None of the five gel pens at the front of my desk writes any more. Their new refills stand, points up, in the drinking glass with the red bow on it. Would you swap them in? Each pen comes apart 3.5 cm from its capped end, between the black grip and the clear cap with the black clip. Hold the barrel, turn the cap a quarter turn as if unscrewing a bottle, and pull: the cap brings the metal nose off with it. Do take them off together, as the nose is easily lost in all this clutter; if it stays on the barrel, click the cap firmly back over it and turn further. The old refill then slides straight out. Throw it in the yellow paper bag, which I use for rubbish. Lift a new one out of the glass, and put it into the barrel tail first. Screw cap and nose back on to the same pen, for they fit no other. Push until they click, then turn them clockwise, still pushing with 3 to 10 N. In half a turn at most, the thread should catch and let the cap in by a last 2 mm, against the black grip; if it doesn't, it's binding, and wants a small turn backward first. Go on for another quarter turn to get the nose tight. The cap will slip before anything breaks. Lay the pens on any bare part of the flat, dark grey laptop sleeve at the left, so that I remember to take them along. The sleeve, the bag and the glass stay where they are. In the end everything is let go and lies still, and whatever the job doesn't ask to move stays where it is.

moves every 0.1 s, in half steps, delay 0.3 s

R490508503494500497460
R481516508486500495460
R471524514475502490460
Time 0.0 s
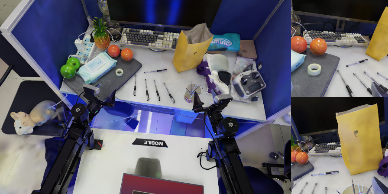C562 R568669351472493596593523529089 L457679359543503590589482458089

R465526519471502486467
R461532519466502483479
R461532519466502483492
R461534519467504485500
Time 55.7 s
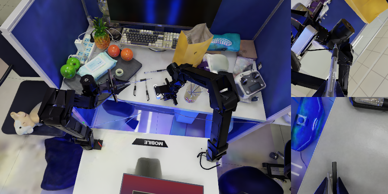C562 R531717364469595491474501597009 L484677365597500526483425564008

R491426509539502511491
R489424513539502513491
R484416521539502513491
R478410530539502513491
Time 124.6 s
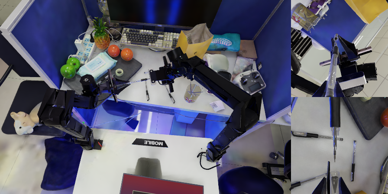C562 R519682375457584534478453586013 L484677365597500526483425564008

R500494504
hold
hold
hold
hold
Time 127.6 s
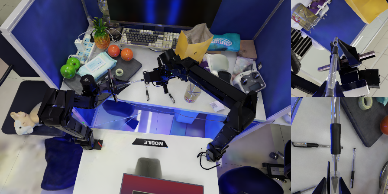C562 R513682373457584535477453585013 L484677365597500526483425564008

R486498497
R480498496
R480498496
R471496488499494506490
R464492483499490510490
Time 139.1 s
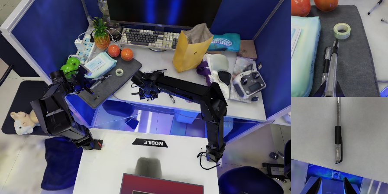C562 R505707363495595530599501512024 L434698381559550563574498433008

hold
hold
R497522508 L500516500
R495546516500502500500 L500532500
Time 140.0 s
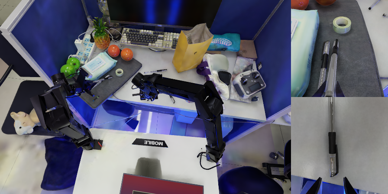C562 R505718367499595531599498510024 L433704380561548563573497432008

R495522506 L487570485491494507492
R496512502 L485568487491494509492
R496506498 L487548491493494509492
R496504498 L489532493493494509492
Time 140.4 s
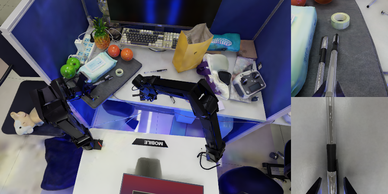C562 R505723369498595532599498510024 L433710379563545563572497431008

R496504498498498502476 L490522495493494509514
R498504498498500500476 L490522495491494507509
R498504498498500500487 L494518495492496505507
R500504498498500500487 L500508496
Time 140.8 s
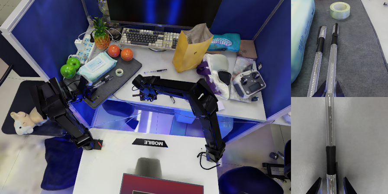C562 R505723369498595532599499510018 L432714378562546564573498431009

R500504498498500500487 L500504498
R500504498 L500504498
R500504496
R500504496
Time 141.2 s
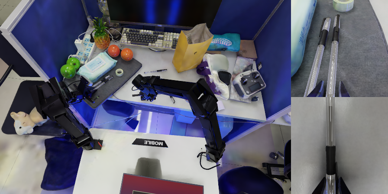C562 R505723369498595532599499510013 L431716378559550564574498433017

R501480492500496500490 L498476494
R505458486502490498490 L497450492
R509448487504482496490 L517432489503508494507
R508444497510476495490 L537428489509514489507
R510450503512474495490 L551426486511518483500
R508464503510482495490 L538442493511514487500
R509466507510482495490 L548454492513516485500
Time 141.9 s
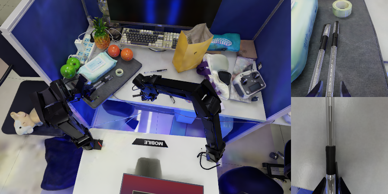C562 R506717367496595532598498519013 L432708375560551562573497432023

R513466509512478495490 L565456491514522481500
R513460511514472495490 L579450487516526477500
R507468511512482497490 L552460494513518483500
R505472512510482497490 L550460494513516483500
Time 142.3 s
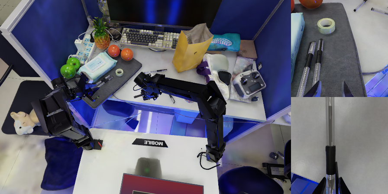C562 R507713366494594533595495530013 L439701373567545559567495426024

R509470511512478497490 L561458491514520481500
R509464513514472497490 L577450488518524476500
R507462515514472497490 L577448488518526476500
R507466513514472495490 L575446488516526477500
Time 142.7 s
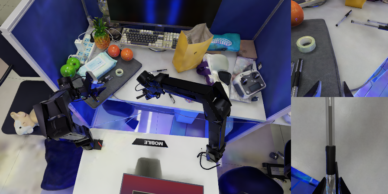C562 R509709367492593536589491544013 L451696371578534552557493418024

R507466511514472495490 L575446486516526477500
R507466511514470497490 L575446484516526477500
R507464513514470497490 L575446486516526477500
R507466513514472497490 L573448484516524479500
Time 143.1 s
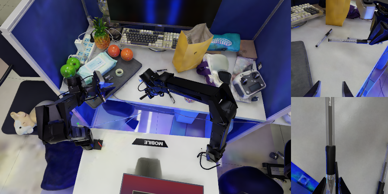C562 R510706368489592538581486557013 L464691369587522544546493412024

R507462513516466495490 L567450484516522481500
R509458515516462495490 L559454487517520483500
R511454515518458495490 L536466493511512489500
R513454515518456495490 L514478497507506493500
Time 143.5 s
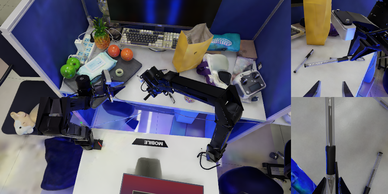C562 R512702369484590540569481570013 L477684366595508532532494405024

R511456513517456493490 L502486500506502498500
R511456513517456493490 L502488500506502500500
R511458513517456493490 L502488498506502500500
R511456511518456495490 L502490498506502500500
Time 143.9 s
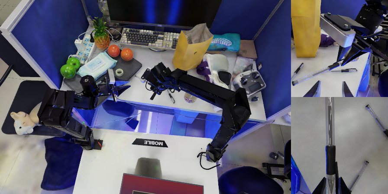C562 R515696371477588541549474583013 L483681365597501526526496403024

R513456511517456493490 L502492498
R511454511517456493490 L502494500
R509454509517456493490 L500496500
R507454507515456493490
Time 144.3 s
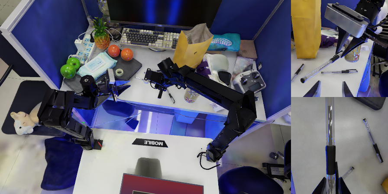C562 R518691372470586540524466591013 L483680365597501526526497403024

R502456506516458495490
R498460504516462495490
R496468502512472497490
R492474501510482497490
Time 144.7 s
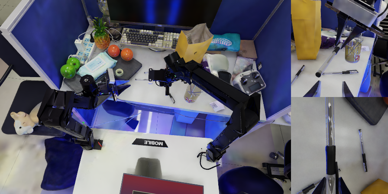C562 R520685374463585538498459591013 L483679365597500526526498403024

R488482499506488500490
R486484499506490500490
R482484498504492500490
R482484498504492500490
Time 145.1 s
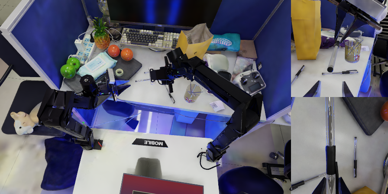C562 R520681375459584536483454587013 L483679365597500525525498403024

R488488499504496502490
R496490500
R496490502
R496488502
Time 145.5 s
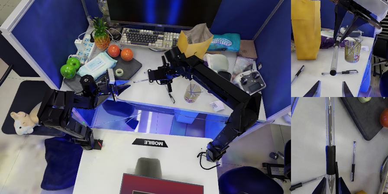C562 R517680374458584534479454586013 L483679365597500525525498403024

R496488502
R496488502
R498490502
R498492502
R498494502
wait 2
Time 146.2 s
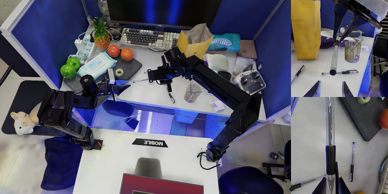C562 R517680374458583535479453586013 L483679365597500525525498403024

R488498497500498500490
R473500494
R461504491500498498490
R459508493
R461506495
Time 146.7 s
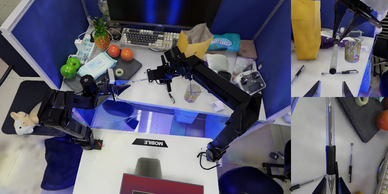C562 R515679374457583535478452585013 L483679365597500525525498403024

R465504495
R482504499
R496506502
R504506506 L500500500500500500476
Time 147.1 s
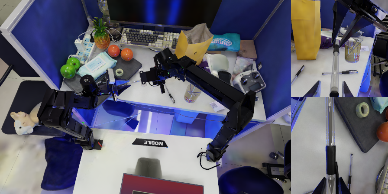C562 R506679371456583535476452584013 L483679365597500525525498403024

R504506506 L500500500500500500476
R504506504 L500500502500500500488
R504506502 L500500502500498500492
R502506502 L500500502500500500492
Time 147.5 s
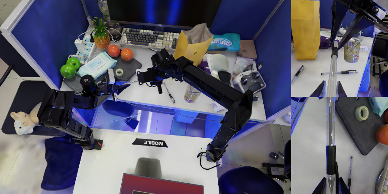C562 R505679371456583535476452584013 L484679365597500524524498403010

R502506502 L500500500500500500492
R504506502 L500500500455500488492
R504504500 L500500500410500475492
R502504500 L500500500379500468492
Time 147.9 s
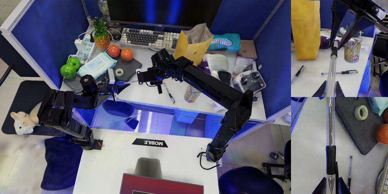C562 R505679372456583535477452585013 L484679365597500525525498403008

R502504500 L500500500371500467492
L500500500369500465492
L500498500367500465492
L500498500367500465492
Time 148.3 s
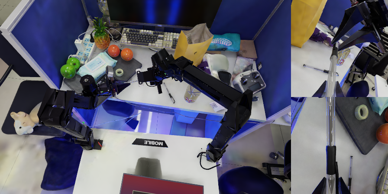C562 R505679372457583535477452585013 L484679364597500525521448417008

L500500502367500467492
L498500502367500467492
L498502502367498467492
L498502502367498467492
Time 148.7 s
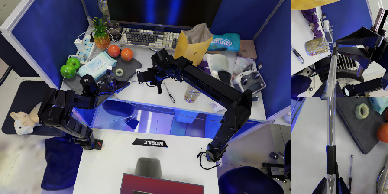C562 R506680372457583535477452585013 L484678364597499525504402480008

L498504502365498465492
L498504502410498477492
R498496500 L498504502455498490492
R521496506 L498506502484498497492
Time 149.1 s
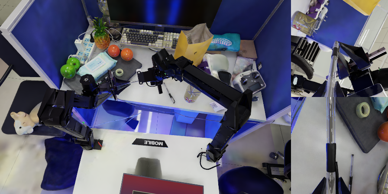C562 R506680372458584535477453585013 L484677364597500525484424563008

R543496512 L498506500490498499492
R568496516 L498504502494498499492
R591498527504504496490 L496506502
R566496517
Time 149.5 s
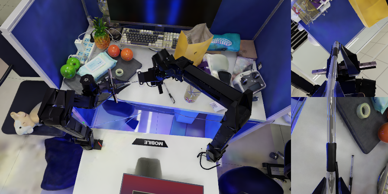C562 R507680372456583534476453585013 L484676364597500525481437575008

R539514487
R531534461
R529538459
R524542470492500503490 L500500500535500509492
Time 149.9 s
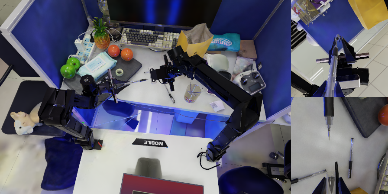C562 R521681375458584536477453585013 L484677365597500526479439576008

R522550476486500501490 L500500500568500518492
R518552476482500499490 L500500500580500521492
R513558485476502496490 L500498500596500526492
R509564491467502495490 L500498500613500531492
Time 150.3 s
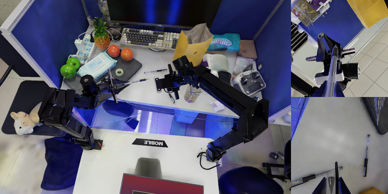C562 R528691367459586531476457587013 L484677365597500526482426565008

R509570491461502491490 L502498500627500534492
R505564494461502491490 L502500500629502533492
R503560494461502493490 L500498500629500533492
R503556492463502495490 L500498500619502530492
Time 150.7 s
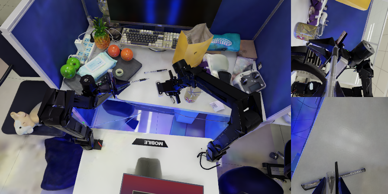C562 R530703365464592515475475594013 L484678364597500526498400507008

R501538492474502496490 L500498500588502523492
R497530490484502497490 L502498498574502520492
R491524493490502501490 L502498498566500517492
R492526495492502501490 L502498498559500515492
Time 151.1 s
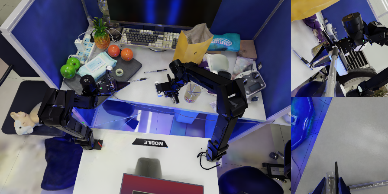C562 R531713365468595497475495597013 L484679365597500526514416448008

R492522495492502501490 L502498498551502514492
R492518495494502500490 L500498500541502511492
R492510497 L500498500529502508492
R492510497 L502498498543502510492
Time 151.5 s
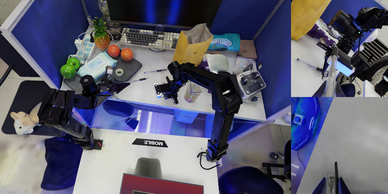C562 R531719364470595492475501597013 L484679365597500526521446418008

R492512495 L502498498562500517492
R491516493 L500498500574500520492
R491512493 L500500498561502515492
R494506495 L502500498535502509492
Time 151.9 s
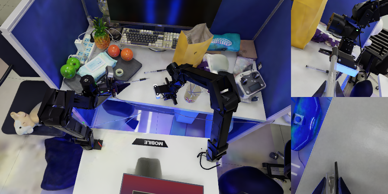C562 R530721364470595491474501597013 L484679365597500526524471408008

R496502496 L502498498514502503492
R498500496
R498500494
R498500496
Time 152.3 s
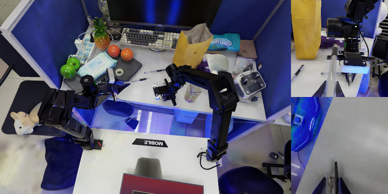C562 R530722364470595491474501597013 L483679365597500525525497403008

hold
hold
hold
hold
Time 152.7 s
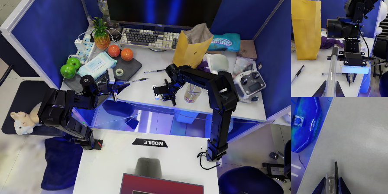C562 R529722364470595491475502597013 L483679365597500525525497403008

hold
R500500500498500500514
R500500500498500500509
R500498500500500500507
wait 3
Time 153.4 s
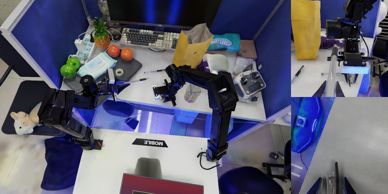C562 R529723363470595489476503597022 L484679365597500525525497403008

R506478503
R512456505504500502500
R510428505518500504500
R508412505529500508500
R500416504537498509500
R497426506539498511500
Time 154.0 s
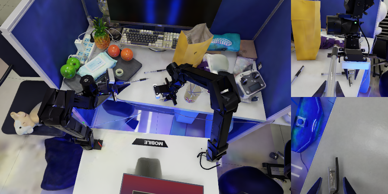C562 R530717363469595491476501597022 L484679365597500525525497403008

R491430509541500511500
R489426513543502510500
R474416524541502509500
R465410533537502509500
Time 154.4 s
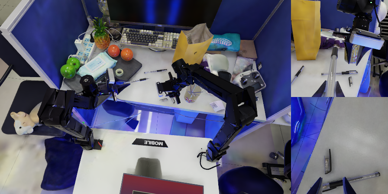C562 R530702364462592511476478595022 L484679365597500525525497403008

R444418549525502506500
R432426556514502503500
R437460535
R457490510
